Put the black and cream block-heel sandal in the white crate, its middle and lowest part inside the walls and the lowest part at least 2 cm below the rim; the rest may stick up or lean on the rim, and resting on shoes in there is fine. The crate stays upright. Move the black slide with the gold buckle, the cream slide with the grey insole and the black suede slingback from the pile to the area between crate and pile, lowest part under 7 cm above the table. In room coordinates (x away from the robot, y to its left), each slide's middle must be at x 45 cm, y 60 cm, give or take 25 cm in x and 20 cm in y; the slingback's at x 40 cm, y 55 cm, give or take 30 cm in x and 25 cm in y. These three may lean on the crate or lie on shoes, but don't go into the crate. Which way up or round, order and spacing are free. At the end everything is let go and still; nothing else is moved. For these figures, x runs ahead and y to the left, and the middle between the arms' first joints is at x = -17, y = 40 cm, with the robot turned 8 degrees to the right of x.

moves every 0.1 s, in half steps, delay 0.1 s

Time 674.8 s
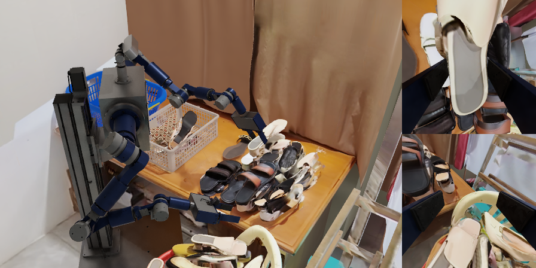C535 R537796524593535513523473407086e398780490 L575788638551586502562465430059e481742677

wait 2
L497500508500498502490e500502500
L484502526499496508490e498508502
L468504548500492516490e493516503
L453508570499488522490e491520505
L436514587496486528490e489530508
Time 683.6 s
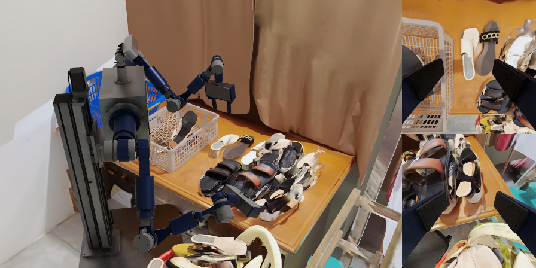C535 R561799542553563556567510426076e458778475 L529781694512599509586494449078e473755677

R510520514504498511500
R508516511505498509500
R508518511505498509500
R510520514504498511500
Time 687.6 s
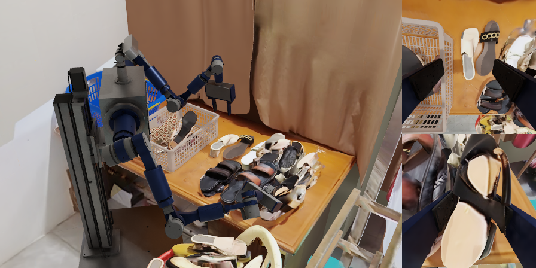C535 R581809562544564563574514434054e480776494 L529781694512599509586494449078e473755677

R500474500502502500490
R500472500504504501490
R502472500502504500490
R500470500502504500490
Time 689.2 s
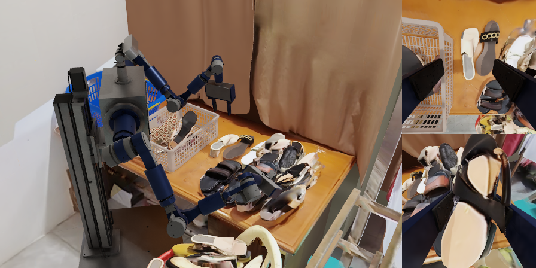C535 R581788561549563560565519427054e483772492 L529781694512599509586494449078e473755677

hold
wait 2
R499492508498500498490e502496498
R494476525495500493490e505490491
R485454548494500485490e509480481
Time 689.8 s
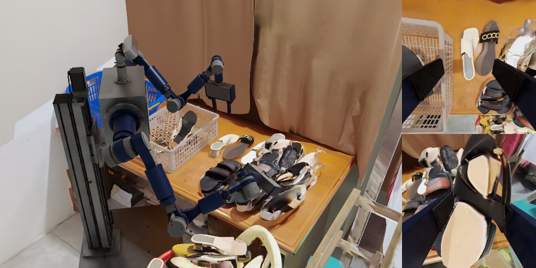C535 R580785563551563559565516426054e484771490 L529781694512599509586494449078e473755677

R467438570495498479490e510474473
R444432587495494477490e513466468
R421432593500490476490e513462466
R405440591505486479490e509464465
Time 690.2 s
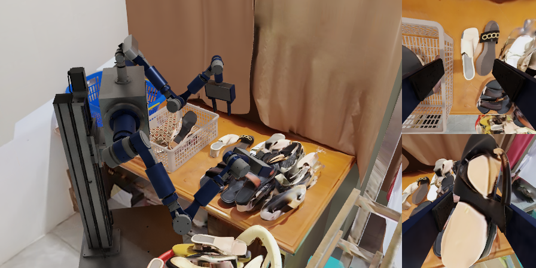C535 R571773579558556559568506427054e486766486 L529781694512599509586494449078e473755677

R399454578509486483490e507468469
R412468557508488489490e504474476
R445482532505490495490e504484486
R480492509e501494494
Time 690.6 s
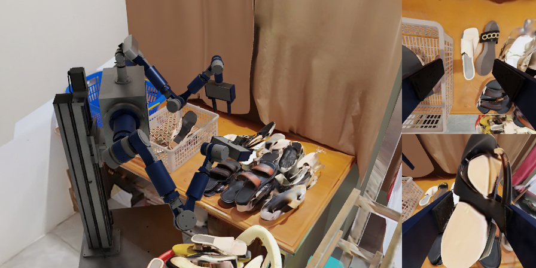C535 R550764594557546568576502435054e488760480 L529781694512599509586494449078e473755677

hold
hold
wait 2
R488520510499500504490e498510510
R450572539496496516490e489538533
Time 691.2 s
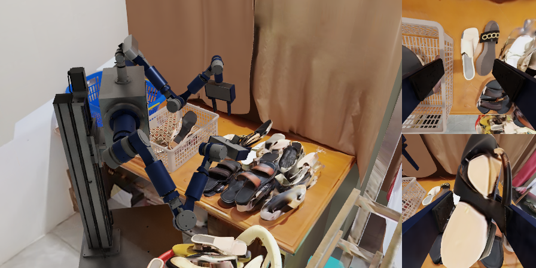C535 R550765594557547567575502434054e486762482 L529781694512599509586494449078e473755677

R398626573494492527490e473568561
R349652598495490534490e453586580
R313644609495488534490e435590591
R297612609497486532490e425582596
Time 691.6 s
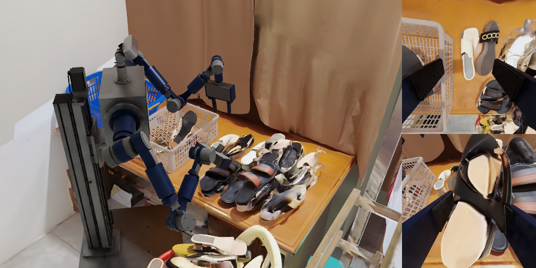C535 R520795613540562568578517439054e478775495 L529781694512599509586494449078e473755677

R310572594500488526490e422566589
R349536572501490520490e434546573
R408514545500494512490e459524546
R467502517e485508518
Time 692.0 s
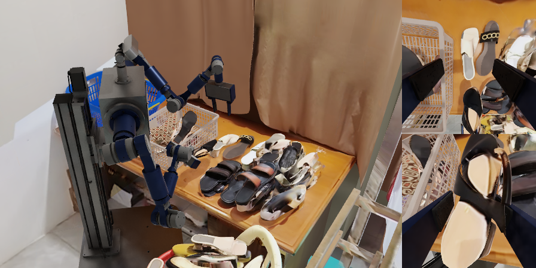C535 R489806628525567570579528445054e466786509 L529781694512599509586494449078e473755677

R495500503
hold
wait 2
R498512498
R496524497
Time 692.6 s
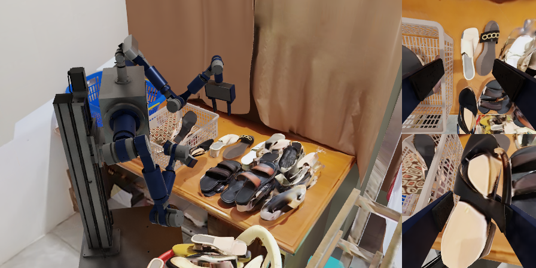C535 R487806629524567571578529445054e464787511 L529781694512599509586494449078e473755677

R496528497
R496528497498500502490
R496520497
R496520499
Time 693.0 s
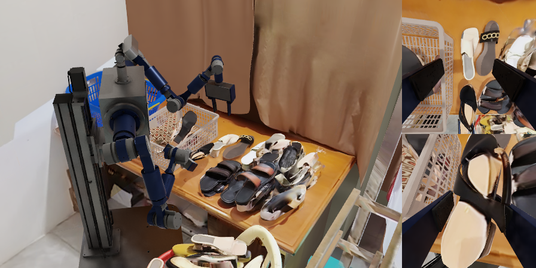C535 R486811629524567570578529444054e462787508 L529781694512599509586494449078e473755677

R496526499498500500490
R496528497
R496528497498500502490
R496520499
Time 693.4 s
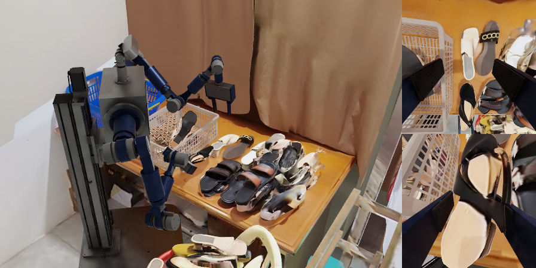C535 R486818628524568569578529444054e460788507 L529781694512599509586494449078e473755677

R498518500
R496524497498498502490
R496526497
R498520500
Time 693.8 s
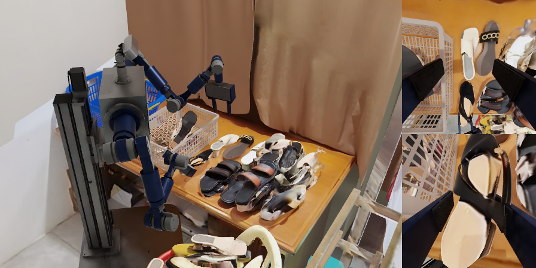C535 R485821628523569568578529444054e459788507 L529781694512599509586494449078e473755677

R498518500
R496518499
R498516500
R498516500
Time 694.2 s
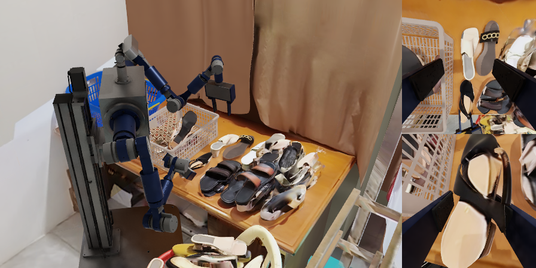C535 R485826628523569568578529444054e458788505 L529781694512599509586494449078e473755677

R498518498
R500510498500500500520
R500502500500500500520
R500502500500500500511
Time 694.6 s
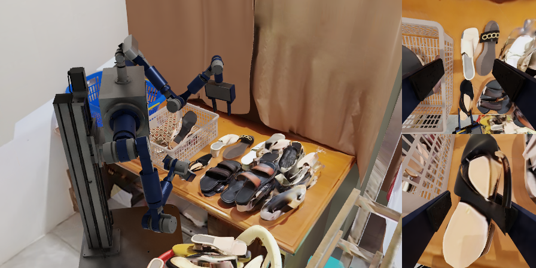C535 R484828628523569569578529444067e457788505 L529781694512599509586494449078e473755677

hold
hold
hold
R497490495
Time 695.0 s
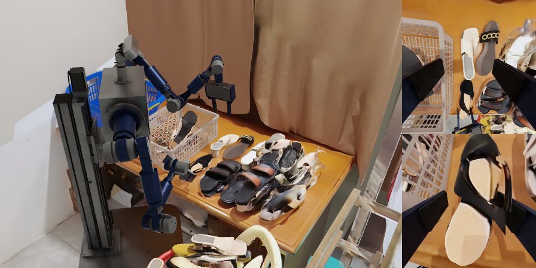C535 R485828628523569568578529444073e457788505 L529781694512599509586494449078e473755677

R496478489
R496476487
R496476489
R497484491
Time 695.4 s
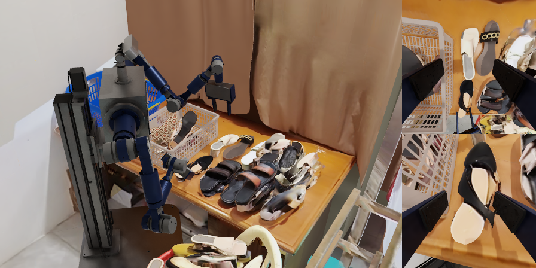C535 R483822626523569569578530445073e458788504 L529781694512599509586494449078e473755677

R497482491
R496478487
R496478487
R496478487
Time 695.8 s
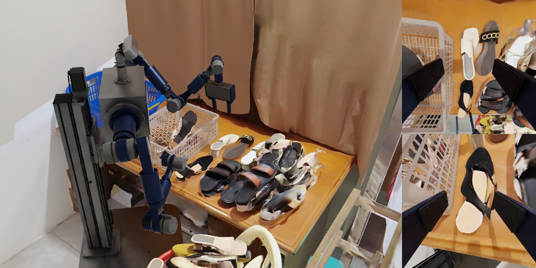C535 R482818624523569569578530445073e458788503 L529781694512599509586494449078e473755677

R497484491
R497484491
R498478488
R496476487
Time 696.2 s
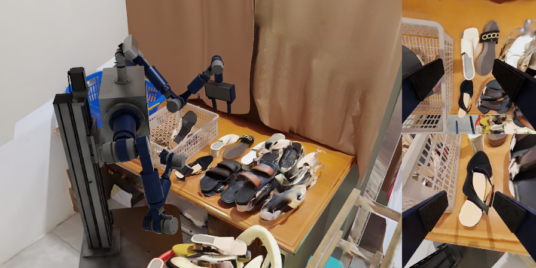C535 R481814622523569569578530445073e459787502 L529781694512599509586494449078e473755677

R496476487
R497484491
R498494498
hold
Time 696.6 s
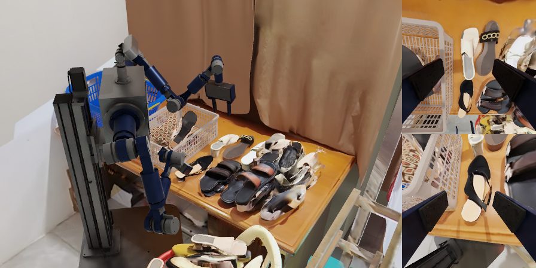C535 R481810620523569569578530445073e460787501 L529781694512599509586494449078e473755677

hold
hold
hold
hold
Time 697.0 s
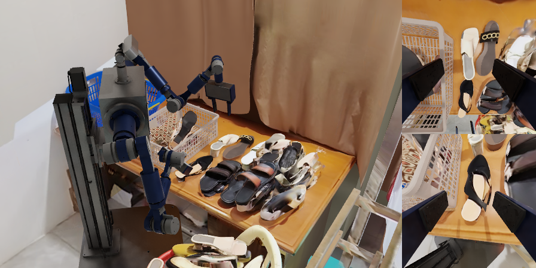C535 R481810620523569569578530445073e460787501 L529781694512599509586494449078e473755677

hold
hold
hold
hold
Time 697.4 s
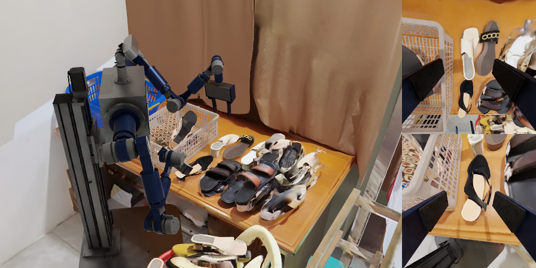C535 R481810620523569569578530445073e460787501 L529781694512599509586494449078e473755677

hold
hold
hold
hold
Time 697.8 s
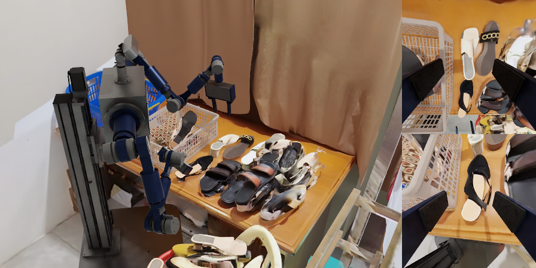C535 R481810620523569569578530445073e460787501 L529781694512599509586494449078e473755677

done
